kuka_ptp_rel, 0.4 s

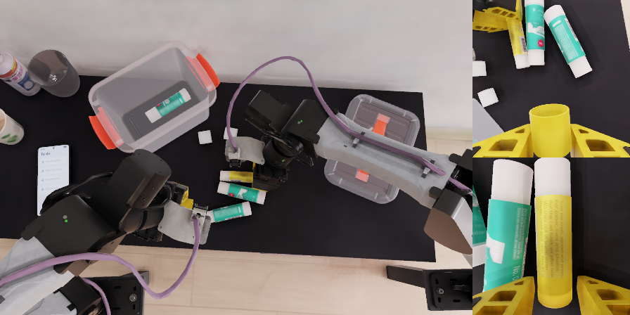R joints 53 143 118 -57 -26 -27, 247 50 19, -28 36 -89, 94 -8 -33, 31. L joints -42 66 48 -47 10 65, 176 204 135, 18 -40 -90, -92 26 -30, 23. Camera 109 102 771, 23 -1 -97, -2 -100 0

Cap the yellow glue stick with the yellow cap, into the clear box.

R: PTP_REL {A1 0.04, A2 0.00, A3 0.13, A4 -0.10, A5 0.27, A6 0.16}
R: GRIP(31.4)
L: GRIP(0.0)
